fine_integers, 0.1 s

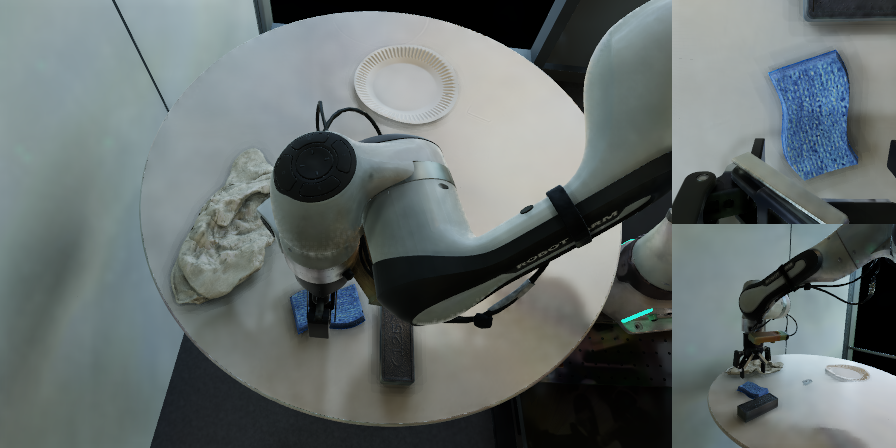R 589 144 71, 0 0 -100, -1 100 0, 88. Camera 551 349 717, 4 -45 -89, -100 -9 0
58858,14399,7055,-148,31408,47,8780

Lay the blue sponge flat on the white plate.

58807,14330,6743,-141,31418,45,8780
